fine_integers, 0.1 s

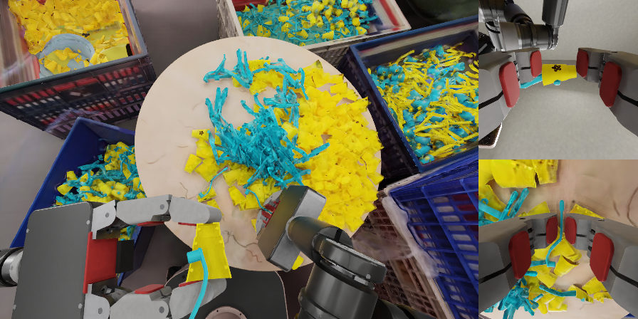R 425 -128 21, 17 -2 -98, -80 58 -15, 20. L 369 17 404, 3 -92 39, 100 4 0, 51. Camera 393 9 668, 27 -10 -96, -7 -99 9
42515,-12779,2146,-13699,26571,-1413,1958,36915,1672,40352,8935,9240,-13401,5136

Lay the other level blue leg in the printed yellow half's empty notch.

42503,-12788,1908,-13670,26550,-1473,1907,36915,1673,40345,8932,9246,-13408,5079
